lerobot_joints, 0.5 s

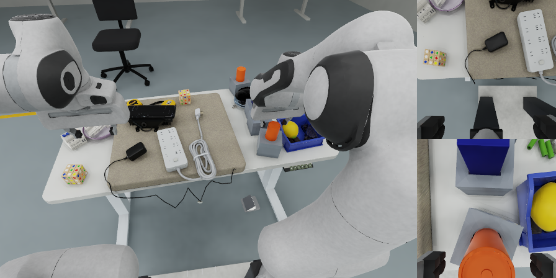R joints -2 -1 -9 -136 0 135 34, 487 -342 150, 0 0 -100, 0 -100 0, 78. L joints 0 -43 0 -147 0 104 44, 328 250 323, 2 0 -100, 2 -100 0, 78. Camera -119 -2 728, 69 -8 -72, -12 -99 0
{"right_j1.pos": -2.1, "right_j2.pos": -0.9, "right_j3.pos": -8.7, "right_j4.pos": -135.8, "right_j5.pos": -0.2, "right_j6.pos": 134.8, "right_j7.pos": 34.4, "right_grip.pos": 100, "left_j1.pos": -0.2, "left_j2.pos": -43.1, "left_j3.pos": 0.0, "left_j4.pos": -146.7, "left_j5.pos": 0.3, "left_j6.pos": 104.5, "left_j7.pos": 43.9, "left_grip.pos": 100}

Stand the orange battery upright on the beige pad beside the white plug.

{"right_j1.pos": -2.1, "right_j2.pos": 0.8, "right_j3.pos": -8.7, "right_j4.pos": -137.9, "right_j5.pos": 0.3, "right_j6.pos": 138.7, "right_j7.pos": 33.9, "right_grip.pos": 100, "left_j1.pos": -2.2, "left_j2.pos": -38.2, "left_j3.pos": 1.0, "left_j4.pos": -147.8, "left_j5.pos": 0.9, "left_j6.pos": 110.6, "left_j7.pos": 52.8, "left_grip.pos": 100}
